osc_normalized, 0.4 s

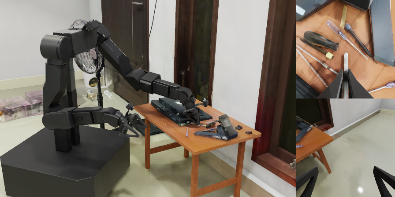R 449 -228 104, 94 1 -34, 0 -100 -1, 99. L 649 112 35, 47 -4 -88, -12 -99 -2, 8. Camera 985 -1606 805, -32 88 -34, 94 34 0

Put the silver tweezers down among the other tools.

[0.000, 0.000, 0.000, 0.000, 0.000, 0.000, -0.98, 0.031, 0.003, -0.065, 0.011, -0.006, -0.005, 1.00]
